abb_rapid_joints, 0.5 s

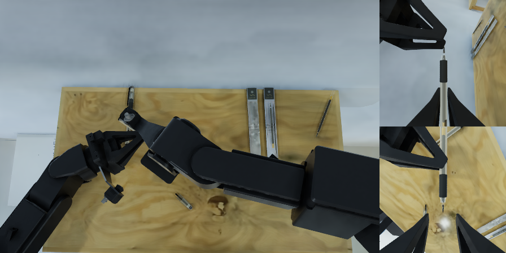R joints -71 24 90 -100 -74 -22 76, 418 -24 145, 8 13 -99, 82 -57 -1, 37. L joints 19 -24 -39 80 -45 6 37, 455 42 114, 44 -89 13, -15 -22 -97, 10. Camera 312 -73 826, 23 2 -97, 3 -100 -1
T_ROB_R: MoveAbsJ [-71.2,24.0,89.7,-100.4,-74.0,-22.2,76.4], vmax, fine, tool0;
T_ROB_R: g_MoveTo 36.9;
T_ROB_L: MoveAbsJ [18.9,-23.9,-38.7,80.3,-44.6,6.1,36.6], vmax, fine, tool0;
T_ROB_L: g_MoveTo 9.8;

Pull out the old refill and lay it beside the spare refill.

T_ROB_R: MoveAbsJ [-71.6,23.7,89.4,-100.8,-73.4,-22.7,76.4], vmax, fine, tool0;
T_ROB_R: g_MoveTo 38.5;
T_ROB_L: g_MoveTo 0.0;
